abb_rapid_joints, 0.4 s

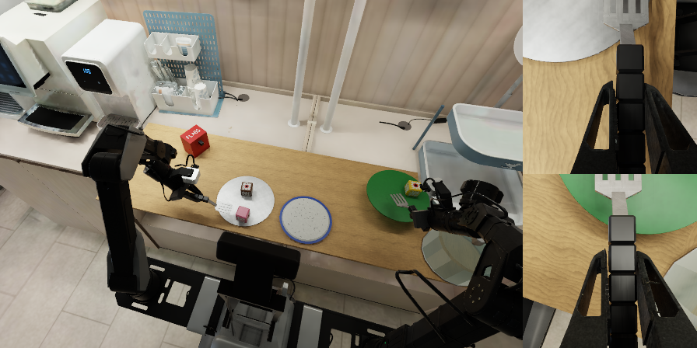R joints -15 106 -65 25 17 -35, 366 -380 194, 50 20 -84, 37 -93 0, 16. L joints 10 125 -62 37 -40 99, 296 280 121, 3 -63 -78, -100 -5 0, 16. Camera -95 -41 904, 56 15 -82, 26 -97 0
T_ROB_R: MoveAbsJ [-15.3,106.4,-65.3,25.5,17.4,-35.1], vmax, fine, tool0;
T_ROB_R: g_MoveTo 16.0;
T_ROB_L: MoveAbsJ [10.1,124.5,-61.8,37.2,-40.5,99.4], vmax, fine, tool0;
T_ROB_L: g_MoveTo 15.9;

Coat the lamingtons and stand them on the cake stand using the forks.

T_ROB_R: MoveAbsJ [1.9,106.2,-57.3,19.7,18.2,-37.3], vmax, fine, tool0;
T_ROB_R: g_MoveTo 0.0;
T_ROB_L: MoveAbsJ [7.1,128.6,-70.1,43.3,-38.1,103.1], vmax, fine, tool0;
T_ROB_L: g_MoveTo 0.0;
